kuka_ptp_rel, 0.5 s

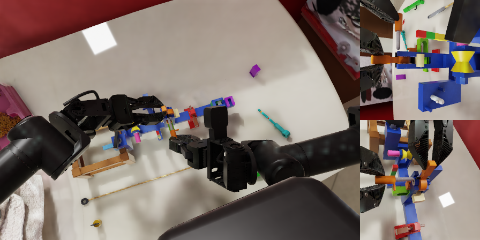R joints -30 -48 87 -132 -90 -13 -61, 298 -4 175, 53 35 -77, -3 -90 -44, 14. L joints -62 52 -91 -101 -137 -9 35, 386 4 210, -3 -81 -59, 100 -3 -1, 16. Camera 168 29 942, 23 -8 -97, -33 -94 0

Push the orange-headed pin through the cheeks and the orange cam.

R: PTP_REL {A1 0.39, A2 0.17, A3 0.20, A4 1.54, A5 0.20, A6 -0.20, A7 1.42}
R: GRIP(0.0)
L: GRIP(0.0)
